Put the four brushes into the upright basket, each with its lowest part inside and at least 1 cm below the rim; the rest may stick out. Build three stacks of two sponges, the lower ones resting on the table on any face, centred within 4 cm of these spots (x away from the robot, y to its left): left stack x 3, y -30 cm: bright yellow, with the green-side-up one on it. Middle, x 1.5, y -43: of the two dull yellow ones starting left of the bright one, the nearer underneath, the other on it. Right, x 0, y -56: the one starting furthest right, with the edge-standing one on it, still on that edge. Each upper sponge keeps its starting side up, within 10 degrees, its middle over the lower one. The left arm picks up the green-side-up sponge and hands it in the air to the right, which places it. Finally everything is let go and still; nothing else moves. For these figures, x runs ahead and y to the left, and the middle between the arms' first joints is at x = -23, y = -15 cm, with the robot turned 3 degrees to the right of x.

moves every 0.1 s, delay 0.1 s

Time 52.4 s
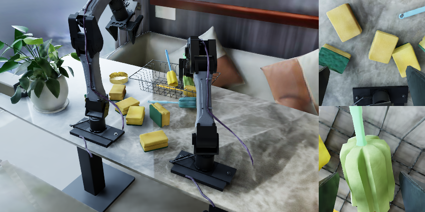C531 R536680604497576564600506498068 L459614575524589538586498449087

R498499502
hold
hold
hold
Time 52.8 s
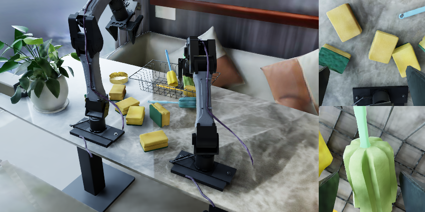C531 R535680604497576565600505498068 L459614575524589538586498449087

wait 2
R502489496
R502478493
R504464490
R506448490501501500500
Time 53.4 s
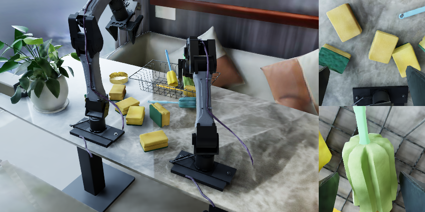C531 R536682601497579561600505498068 L459614575524589538586498449087

R507440497505501500500
R506425500509503500500
R505418495509505499500
R505429497509505499500
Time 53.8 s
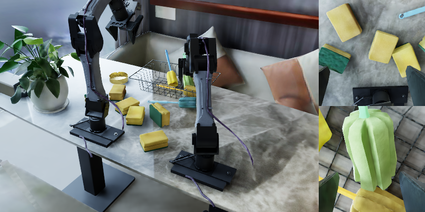C531 R536675595499583555600504496068 L459614575524589538586498449087

R505438501510505500500
R500448489506507500519
R495452475502509500519
R490453467501512500511
